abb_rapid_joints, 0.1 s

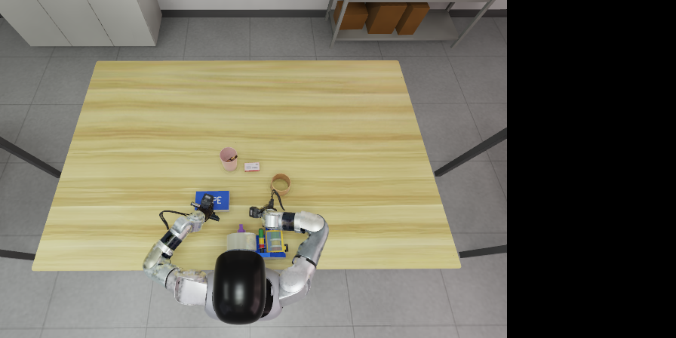R joints -75 -41 90 -15 54 66 -6, 295 -81 46, 43 4 -90, -90 4 -43, 16. L joints -27 55 -33 -13 -77 48 26, 312 144 51, 60 -21 -77, 32 95 -1, 0. Camera 14 -26 1101, 40 0 -92, 0 -100 0
T_ROB_R: MoveAbsJ [-75.0,-40.7,89.6,-15.2,53.7,66.4,-6.5], vmax, fine, tool0;
T_ROB_R: g_MoveTo 16.2;
T_ROB_L: MoveAbsJ [-26.9,54.9,-32.8,-12.6,-77.3,48.0,25.8], vmax, fine, tool0;
T_ROB_L: g_MoveTo 0.0;

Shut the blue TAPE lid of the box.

T_ROB_R: MoveAbsJ [-76.4,-29.1,89.6,-7.6,57.7,80.2,-10.0], vmax, fine, tool0;
T_ROB_R: g_MoveTo 2.0;
T_ROB_L: MoveAbsJ [-26.2,55.3,-33.4,-12.5,-77.0,48.2,25.8], vmax, fine, tool0;
